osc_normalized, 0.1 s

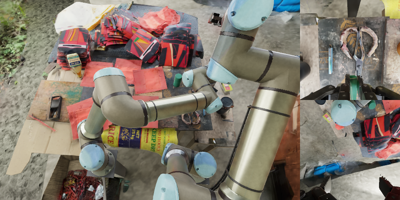R 423 -273 660, 72 -26 -64, 33 94 -1, 87. L 398 -295 166, 0 0 -100, 0 100 0, 15. Camera -118 -14 1054, 48 3 -88, 6 -100 0

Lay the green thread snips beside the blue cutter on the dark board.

[0.000, 0.000, 0.000, 0.000, 0.000, 0.000, -1.00, 0.005, -0.012, -0.150, 0.000, 0.000, 0.000, 0.99]
